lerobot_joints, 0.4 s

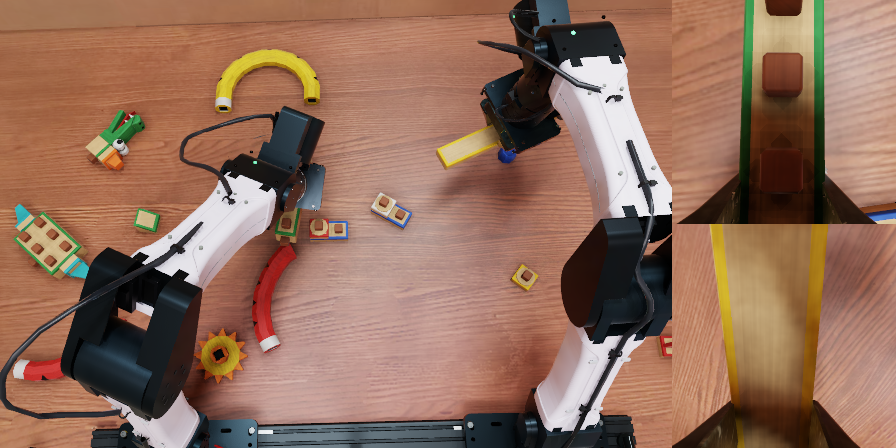R joints 3 117 108 -72 -4 69, 424 -216 164, 15 7 -99, -90 -41 -17, 32. L joints -25 105 68 -27 -7 -13, 391 91 81, 44 -7 -90, -17 -99 -1, 31. Camera 19 24 908, 34 1 -94, -2 -100 -1
{"right_j1.pos": 3.4, "right_j2.pos": 116.5, "right_j3.pos": 107.7, "right_j4.pos": -72.5, "right_j5.pos": -3.7, "right_j6.pos": 68.9, "right_grip.pos": 35, "left_j1.pos": -25.0, "left_j2.pos": 105.1, "left_j3.pos": 67.7, "left_j4.pos": -27.5, "left_j5.pos": -7.1, "left_j6.pos": -13.5, "left_grip.pos": 34}

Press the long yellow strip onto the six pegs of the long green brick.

{"right_j1.pos": 2.9, "right_j2.pos": 116.2, "right_j3.pos": 106.4, "right_j4.pos": -72.5, "right_j5.pos": -3.8, "right_j6.pos": 67.8, "right_grip.pos": 0, "left_j1.pos": -33.4, "left_j2.pos": 99.3, "left_j3.pos": 64.3, "left_j4.pos": -26.5, "left_j5.pos": -7.9, "left_j6.pos": -14.4, "left_grip.pos": 0}
